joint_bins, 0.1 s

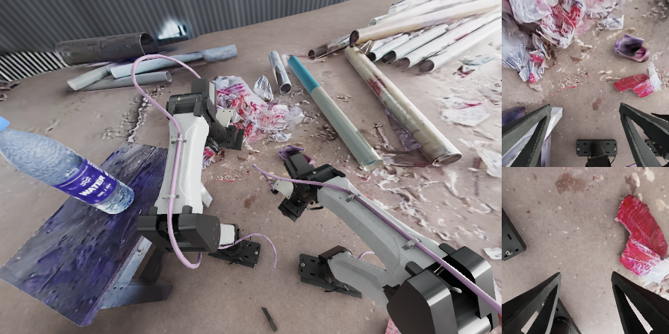R joints 36 67 49 -59 -9 -27, 164 -17 127, 9 25 -96, 90 -43 -3, 66. L joints 13 75 92 -80 5 12, 275 220 304, 45 1 -89, 1 -100 -1, 90. Camera -93 -7 707, 56 24 -80, 24 -96 -12

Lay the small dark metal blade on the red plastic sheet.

158 123 126 123 134 160 178 128 128 128 128 128 128 255
